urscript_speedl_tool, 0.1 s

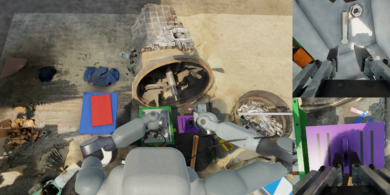R 271 1363 387, -5 97 26, 100 4 6, 8. L 75 1503 340, 16 99 -7, 33 1 94, 29. Camera 1583, -1 93 38, 100 1 0

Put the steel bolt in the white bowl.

speedl(in_tool([0.000, 0.000, 0.000, 0.00, 0.00, 0.00]), a=5) # right
rq_move(255) # right
speedl(in_tool([0.012, -0.002, 0.045, 0.00, 0.00, 0.00]), a=5) # left
rq_move(181) # left
